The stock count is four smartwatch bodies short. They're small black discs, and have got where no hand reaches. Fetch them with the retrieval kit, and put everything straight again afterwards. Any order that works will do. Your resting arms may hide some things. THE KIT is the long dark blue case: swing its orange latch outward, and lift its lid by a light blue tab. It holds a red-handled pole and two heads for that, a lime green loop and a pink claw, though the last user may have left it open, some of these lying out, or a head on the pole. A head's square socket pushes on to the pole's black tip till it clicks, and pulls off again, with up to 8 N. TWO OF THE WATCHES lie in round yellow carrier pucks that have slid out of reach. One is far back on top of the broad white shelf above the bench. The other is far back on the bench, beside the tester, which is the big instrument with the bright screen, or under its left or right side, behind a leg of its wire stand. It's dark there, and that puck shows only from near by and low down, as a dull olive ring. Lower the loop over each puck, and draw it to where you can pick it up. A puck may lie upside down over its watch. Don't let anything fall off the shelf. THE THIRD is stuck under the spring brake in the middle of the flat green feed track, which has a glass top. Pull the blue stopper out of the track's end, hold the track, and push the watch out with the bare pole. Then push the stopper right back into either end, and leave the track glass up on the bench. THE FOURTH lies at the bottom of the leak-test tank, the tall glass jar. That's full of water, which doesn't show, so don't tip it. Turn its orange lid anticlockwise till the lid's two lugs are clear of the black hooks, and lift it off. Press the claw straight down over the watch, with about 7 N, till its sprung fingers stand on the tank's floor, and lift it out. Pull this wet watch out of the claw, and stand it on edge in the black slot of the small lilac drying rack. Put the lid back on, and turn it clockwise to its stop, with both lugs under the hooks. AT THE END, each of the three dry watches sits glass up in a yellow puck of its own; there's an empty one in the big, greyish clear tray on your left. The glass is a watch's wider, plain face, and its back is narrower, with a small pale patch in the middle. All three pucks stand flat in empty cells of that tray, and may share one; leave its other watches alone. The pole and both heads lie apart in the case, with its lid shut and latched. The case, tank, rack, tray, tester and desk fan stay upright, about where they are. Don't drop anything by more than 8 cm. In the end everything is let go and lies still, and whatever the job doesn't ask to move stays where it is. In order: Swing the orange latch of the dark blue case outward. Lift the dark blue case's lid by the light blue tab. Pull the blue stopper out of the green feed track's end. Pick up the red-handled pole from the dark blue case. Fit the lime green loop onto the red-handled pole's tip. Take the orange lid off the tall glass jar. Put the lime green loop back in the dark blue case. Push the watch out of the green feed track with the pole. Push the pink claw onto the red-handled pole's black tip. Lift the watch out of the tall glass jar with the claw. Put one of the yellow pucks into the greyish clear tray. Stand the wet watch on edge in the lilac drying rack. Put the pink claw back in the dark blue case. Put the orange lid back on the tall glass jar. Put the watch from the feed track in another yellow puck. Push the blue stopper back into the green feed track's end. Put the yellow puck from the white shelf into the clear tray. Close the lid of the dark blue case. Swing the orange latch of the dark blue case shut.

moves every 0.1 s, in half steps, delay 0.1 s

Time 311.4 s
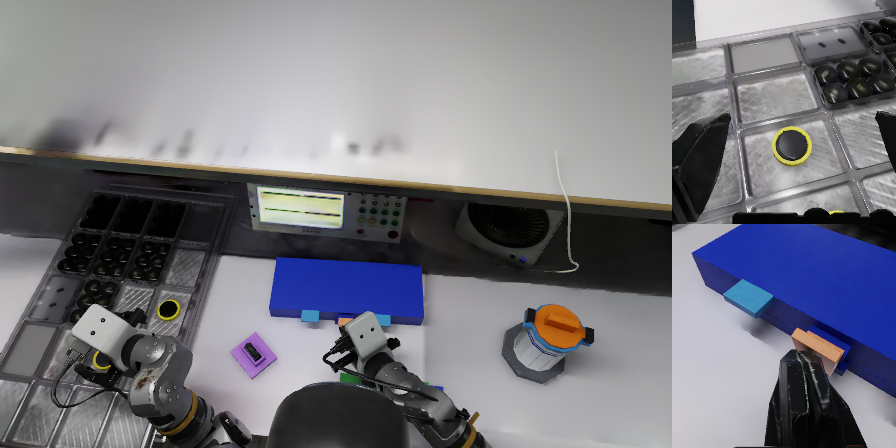C555 R502693332450550571583502556000e554681267 L404677319419549533537499593081e456685282

R514490527
R512492519
R513492515502506498500
R518484494504506498500
R522478474504506500500
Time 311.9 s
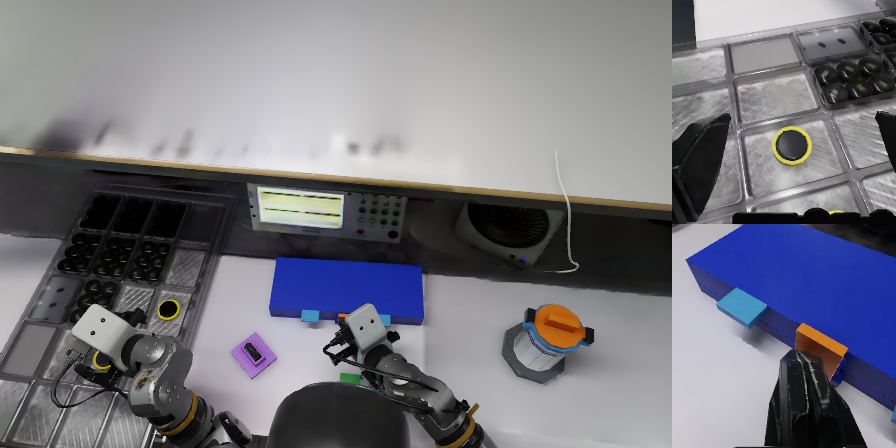C555 R503693333451551571583502556000e554680268 L404677319419549533537499593081e456685282

R534458459504504500540
R544442456504502500540
R565416462504502500540
R579400465502502500540
R560428479502502500538e529478513
